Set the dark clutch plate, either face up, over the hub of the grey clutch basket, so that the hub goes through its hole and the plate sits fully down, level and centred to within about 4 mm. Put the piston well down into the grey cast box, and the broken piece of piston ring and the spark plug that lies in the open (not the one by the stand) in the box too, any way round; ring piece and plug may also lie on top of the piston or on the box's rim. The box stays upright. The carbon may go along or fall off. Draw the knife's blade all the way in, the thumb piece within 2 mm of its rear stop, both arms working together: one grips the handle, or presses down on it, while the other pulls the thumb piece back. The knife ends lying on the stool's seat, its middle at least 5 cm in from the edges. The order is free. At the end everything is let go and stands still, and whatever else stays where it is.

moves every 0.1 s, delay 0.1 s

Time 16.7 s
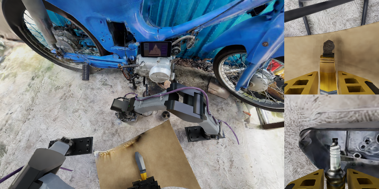C565 R476686296473596507596527505022 L507633220506598519404510476019

L512512500502502498490
L512512500502502498490
L510511500502502499490
L507508501
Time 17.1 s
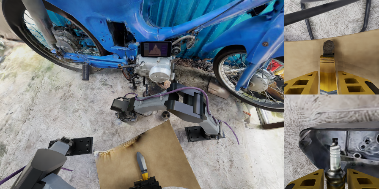C565 R476686296473596507596527505022 L508635220507598519403511477019

L505505501
L504505501
L504505501
L503505501
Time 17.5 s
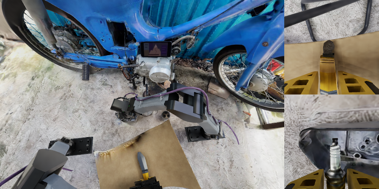C565 R476686296473596507596527505022 L509635220507598520403512478019

L503505501
L503505501
L503505501
L503504501
L503504501
L503504501
L503504501
L503504501
R501506499 L503504501
R501512498 L503504501
R501519498 L503504501
R500521499 L503504501
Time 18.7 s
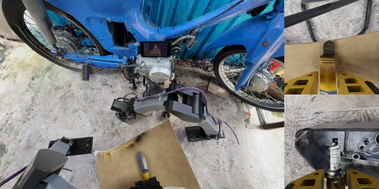C565 R477688296474596507596526504022 L509635220507598520403511479019

R499519499 L503504501
R498512499 L503504501
R498509499 L503504501
R499508499 L503504501
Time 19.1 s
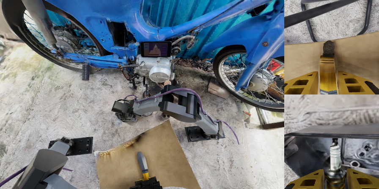C565 R477693296474596507597525504022 L509635220507598520403511479019

R500510499 L503504501
R501512498 L503504501
R501512498 L503504501
R501512498 L503504501
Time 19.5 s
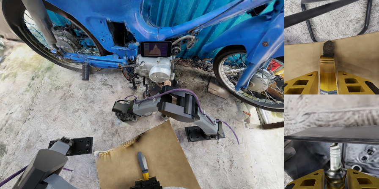C565 R477696296474596507596526505022 L509635220507598520403511479019

R501509498 L503504501
R501505499 L503504501
R500502499 L503504501
R501502498 L503504501
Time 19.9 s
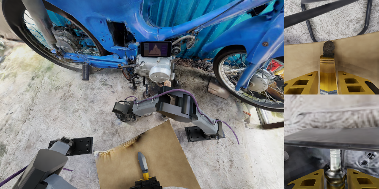C565 R477698296474596507596526505022 L509635220507598520403511479019

R501502498 L503504501
R501502498 L503504501
R502502498 L503504501
R503502498 L503504501
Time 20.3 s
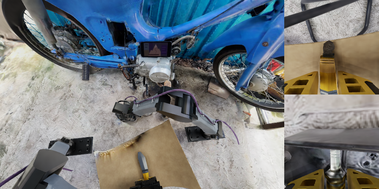C565 R476698296473596507596527505022 L509635220507598520403511479019

R503502498 L503504501
L503504501
L503504501
L503504501
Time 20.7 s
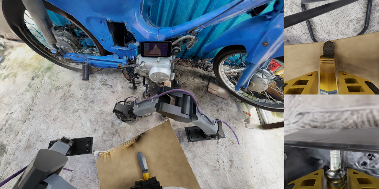C565 R477698296473596507596527505022 L509635220507598520403512479019

L503504501
L503504501
R500499499499500500514 L503504501
R500499499499500500505 L503504501
L503504501
R499499499499500500495 L503504501
L503504501
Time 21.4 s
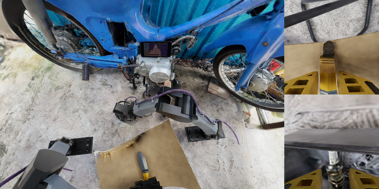C565 R477699296473596507596527505027 L509635220507598520403512479019

L503504501
L503504501
R500487501 L503504501
R500475501 L503504501
R500463501 L503504501
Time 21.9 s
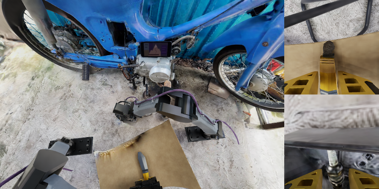C565 R477699296473596507596526505027 L509635220507598520403512479019

R498452502 L503504501
R512446501501497501500 L503504501
R528448499501494499500 L502504501
R544460497500492496500 L502504500
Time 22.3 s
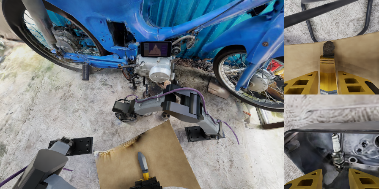C565 R479689295473596507596526505027 L509635220507598520403512479019

R547471496500491495500 L502504501
R547477498499491495500 L503504501
R535482501500493496500 L503504501
R532479501500492498514 L502504501
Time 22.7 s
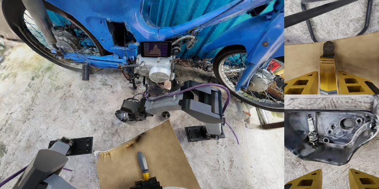C565 R493682292479598504597521511027 L509635220507598520403512479019

R533476501501491499514 L502504500
R541474499501491499508 L502504500
R531476501501492500500 L503504501
R531476503502492500540 L503504501
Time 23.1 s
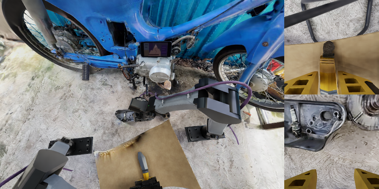C565 R504678291481598502597519517040 L509635220507598520403512479019

R534477504503491500540 L503504501
R544476504504490499521 L502504500
R533479505504491500500 L502504500
R533485508505490499500 L502504501
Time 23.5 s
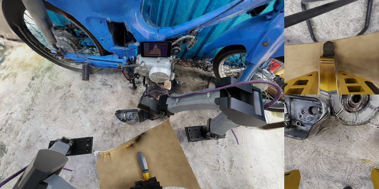C565 R515672291480598502595518524080 L509635220507598520403512479019

R537492511507488498500 L503504501
R547496513508487497500 L503504501
R534494512508489499500 L502504500
R528500515509488498500 L502504500
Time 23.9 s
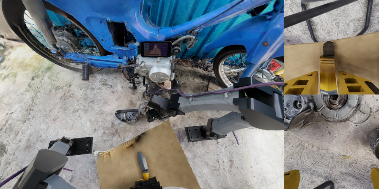C565 R527671292482598503593516532080 L509635220508598520403512479019

R529509518511487497500 L502504500
R535515520512487495500 L503504501
R527510519511489497500 L503504501
R516506518511489500500 L502504501
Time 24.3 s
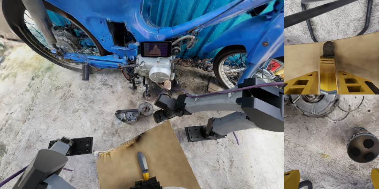C565 R539676294488599505591508541080 L509635220508598520403512479019

R510505517511490501500 L502504500
R511506516510491500500 L502504500
R510505515509493500500 L502504500
R508505514508494500500 L502504501
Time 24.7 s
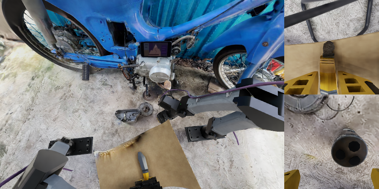C565 R544679295489599509587505549080 L509635220508598520403512479019

R508505513508495499500 L502504501
R507505511507495499500 L502504500
R508505511506496498500 L502504500
R509506510505496498500 L502504500
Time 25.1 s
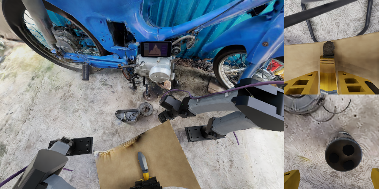C565 R545681296489599512585504553080 L509635220508598520403512479019

R510506510505496497500 L502504501
R508505509505497498500 L503504500
R506503508505498498500 L502504500
R505501508505498499500 L502504500
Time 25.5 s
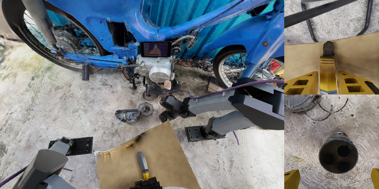C565 R547683297489599512583502555080 L509635220508598521403512479019

R504500508504499499500 L502504500
R504500507504499498500 L502504500
R504500507504499498500 L502504500
R503500506503499499500 L502504501
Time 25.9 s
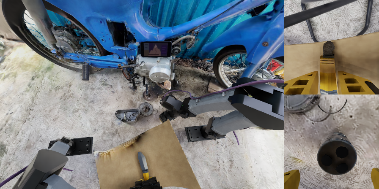C565 R548683298489598514583501556080 L509635220508598521403512479019

R503500504 L502504501
R502500502 L502504500
L502504500
L502504500
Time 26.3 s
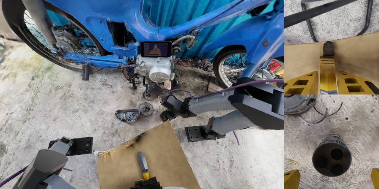C565 R548683299490598516583499556080 L509635220508598521403512479019

L502504500
L502504500
L502504500
R496508500 L502504500
R493517501 L502504500
R494522501 L502504500
R494521501 L502504500
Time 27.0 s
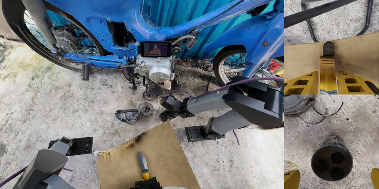C565 R549686299492598515582498557080 L509635220508598521403512479019

R492514503501501502495 L502504500
R493510502501501503495 L502504500
R495506501501501502487 L502504500
R496503501501501502490 L502504500
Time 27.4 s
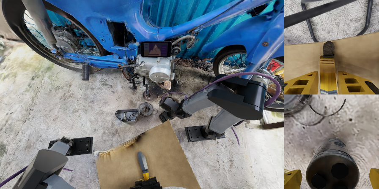C565 R548691299491598515582499557074 L509635220508598521403512479019

R498502500500501501495 L502504500
R499502498 L502504500
R500502498 L502504500
R501502498 L502504500
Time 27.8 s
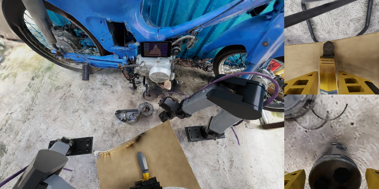C565 R547691300490598516583499557067 L509635220508598521403512479019

R501502498499501499460 L502504500
R500501498500501499460 L502504500
R500501498500501500460 L502504499
R500501499500501500460 L502504499
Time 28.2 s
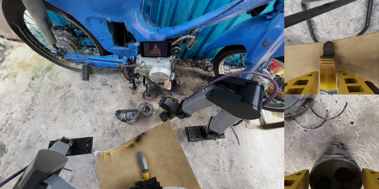C565 R547691300490598516583499556057 L509635220508598521403512479019

R500501499499501500460 L502504499
R500491499 L502504500
R500481499 L502504500
R499471499 L502504500
R497463500 L502504500
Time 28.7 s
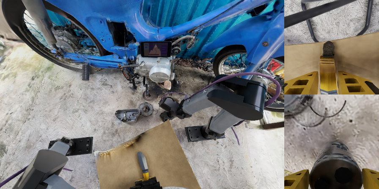C565 R548690299491598516583498556057 L509635220508597521403512480019

R496472501 L502504500
R497482500 L502504500
R498491500 L502504500
R497492500 L502504499
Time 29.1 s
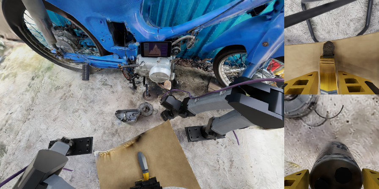C565 R548684299491598516583499556057 L509635220508597521403512480019

R494491502 L502504499
R492491503 L502504499
R492491503 L502504500
R493493503 L502504500
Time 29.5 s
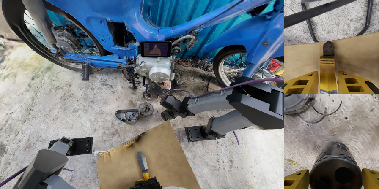C565 R548683299492598516583498556057 L509635220508597521403512480019

R496497501 L502504500
L502504499
L502504499
L502504499
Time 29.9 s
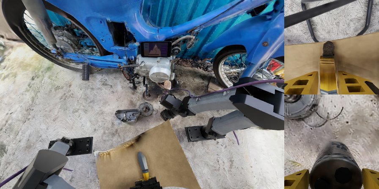C565 R547682300491598516583499556057 L509635220508597521403512480019

L502504500
R485485492500492500490 L502504500
R470470485500485500490 L502504500
R459467486500483501490 L502504500
R459474491500485500490 L502504499
R467486493499487497490 L502504499
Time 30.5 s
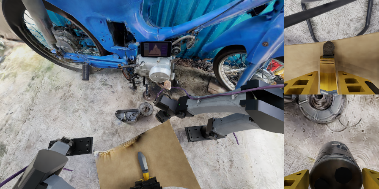C565 R535673297484597516575501566057 L509635220508597521403512480019

R471498493498488494490 L502504499
R469505495498489493490 L502504500
R472507497498491494490 L502504500
R468507499499495496490 L502504500
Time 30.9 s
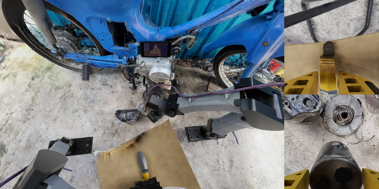C565 R522669296484598515568500573057 L509635220508597521403512480019

R466508500499498497490 L502504499
R464510501499500497490 L502504499
R463511503499504497490 L502504499
R463511505499507496490 L502504499
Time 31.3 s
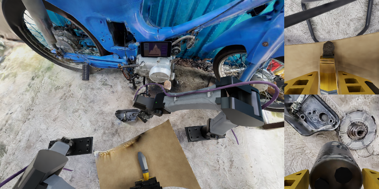C565 R508669296483598514566501575057 L509635220508597521403512480019

R465512506499508496490 L502504499
R470512506500509496490 L502504500
R478512506500509495490 L502504500
R484512506500508495490 L502504499
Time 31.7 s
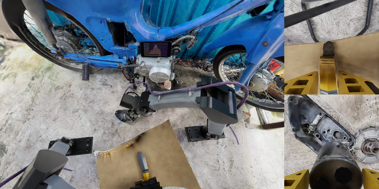C565 R494669298483598513571503571057 L509635220508597521403512480019

R488512507501507495490 L502504499
R492513507501506495490 L502504499
R498513505502504495490 L502504500
R501517504502502495490 L502504499
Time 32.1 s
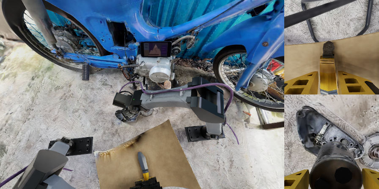C565 R488669299484598513575503566057 L509635220508597521403512480019

R504519503502502495490 L502504499
R502521504502502495490 L502504499
R501521505502502496490 L502504500
R500520505502501497490 L502504499
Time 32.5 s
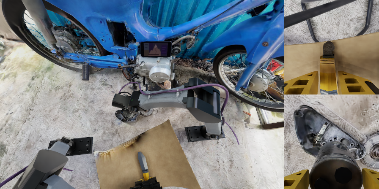C565 R488672299486598513576502565057 L509635220508597521403512480019

R500519505502501497490 L502504499
R500516505502501497490 L502504499
R499514505503501498490 L502504499
R499512505503501498490 L502504499
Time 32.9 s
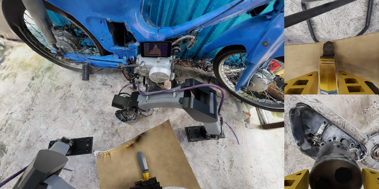C565 R488674298488598513576501565057 L509635220508597521403512480019

R500511505503501498490 L502504499
R500511506503500498490 L502504499
R500512506502500498490 L502504499
R500510505 L502504499
